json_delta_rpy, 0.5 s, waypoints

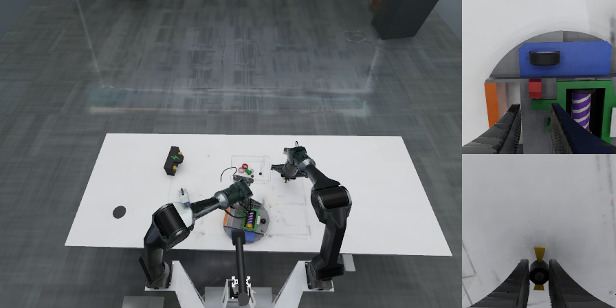R 393 -225 54, 6 -2 -100, -26 -96 0, 15. L 242 -6 98, 13 1 -99, -20 -98 -3, 24. Camera -110 8 1059, 53 2 -85, 1 -100 -2

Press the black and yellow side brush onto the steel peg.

{"right": {"grip": 0.00}, "left": {"position": {"x": 6.9, "y": 0.0, "z": 5.8}, "rotation": {"roll": -1.9, "pitch": -0.6, "yaw": 0.1}}}
